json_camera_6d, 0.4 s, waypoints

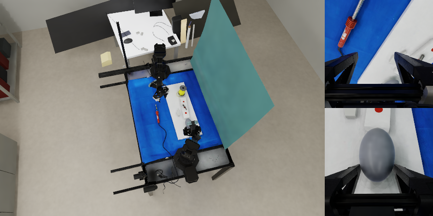R 244 167 1942, -14 -38 91, 98 -19 7, 57. L -3 -80 1931, 9 54 84, 75 -59 30, 61. Camera 1864, 0 -45 -89
{"right": {"position": [0.244, 0.167, 1.942], "rotation": [-0.149, -0.903, -0.403, 0.979, -0.191, 0.065], "gripper": 0.057}, "left": {"position": [-0.003, -0.080, 1.931], "rotation": [-0.657, -0.599, 0.457, 0.748, -0.594, 0.296], "gripper": 0.061}}

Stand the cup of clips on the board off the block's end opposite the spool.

{"right": {"position": [0.240, 0.188, 1.965], "rotation": [-0.122, -0.917, -0.380, 0.982, -0.167, 0.088], "gripper": 0.017}, "left": {"position": [-0.005, -0.082, 1.927], "rotation": [-0.655, -0.597, 0.463, 0.749, -0.591, 0.299], "gripper": 0.062}}
